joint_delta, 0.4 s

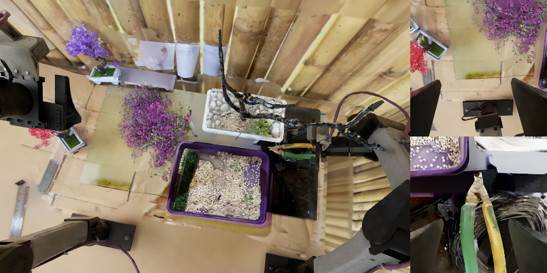R joints -11 122 88 -76 -56 -113, 359 -251 66, -4 85 -52, 100 4 -2, 81. L joints 11 84 111 -88 6 9, 271 351 320, 50 -1 -87, 0 -100 1, 87. Camera 150 1 763, 28 6 -96, 18 -98 -1

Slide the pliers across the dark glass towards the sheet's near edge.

R504527494519506486501
